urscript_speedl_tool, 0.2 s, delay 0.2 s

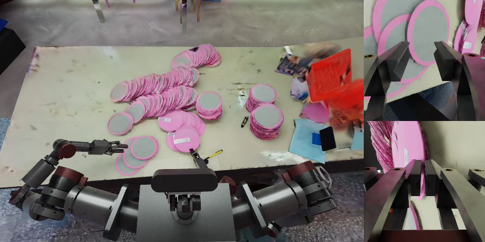R 41 1230 532, -33 44 84, 16 90 -41, 5. L -360 1175 531, 64 72 28, 66 -69 29, 33. Camera 1267, -1 85 52, 100 2 0

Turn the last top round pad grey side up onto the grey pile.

speedl(in_tool([0.000, -0.002, -0.015, 0.00, 0.00, 0.00]), a=5) # right
rq_move(254) # right
speedl(in_tool([-0.006, 0.025, 0.001, 0.07, 0.01, -0.11]), a=5) # left
rq_move(149) # left
